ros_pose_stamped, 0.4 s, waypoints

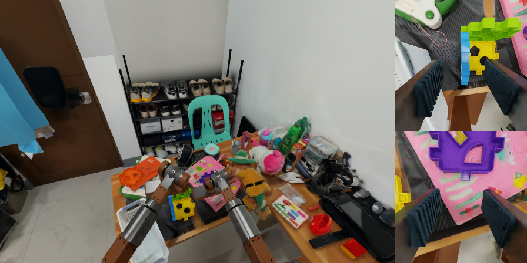R 539 -86 105, 41 -12 -90, 17 -96 21, 43. L 485 112 173, 23 6 -97, 27 -96 0, 44. Base. Camera 58 -1 920, 75 -2 -66, -1 -100 1
right_pose: {position: {x: 0.5386, y: -0.0858, z: 0.1047}, orientation: {x: 0.970, y: 0.105, z: 0.203, w: 0.086}}
right_gripper: {position: 0.0427}
left_pose: {position: {x: 0.4847, y: 0.1119, z: 0.1732}, orientation: {x: -0.984, y: -0.134, z: -0.117, w: 0.017}}
left_gripper: {position: 0.0439}
base: {forward: 0.0000, left: 0.0000, turn_left: 0.000}

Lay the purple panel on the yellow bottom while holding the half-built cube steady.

right_pose: {position: {x: 0.5544, y: -0.0957, z: 0.0789}, orientation: {x: 0.972, y: 0.103, z: 0.189, w: 0.090}}
right_gripper: {position: 0.0420}
left_pose: {position: {x: 0.4949, y: 0.1095, z: 0.1569}, orientation: {x: -0.985, y: -0.133, z: -0.106, w: 0.018}}
left_gripper: {position: 0.0438}
